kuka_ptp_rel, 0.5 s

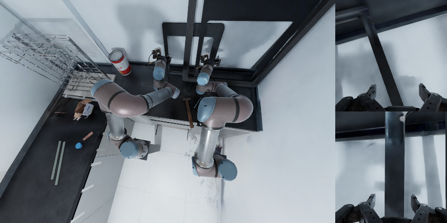R joints 96 -47 90 -209 -110 2, 831 -185 249, 95 -25 -21, 24 97 -6, 76. L joints 63 -59 101 -200 -57 8, 798 227 279, 94 13 -31, -2 95 32, 87. Camera 81 -5 954, 30 14 -94, 18 -98 -9

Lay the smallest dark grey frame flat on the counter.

R: PTP_REL {A1 0.85, A2 -3.33, A3 3.41, A4 0.00, A5 -0.82, A6 0.21}
L: PTP_REL {A1 0.21, A2 0.98, A3 -0.24, A4 -2.68, A5 -1.55, A6 -3.11}
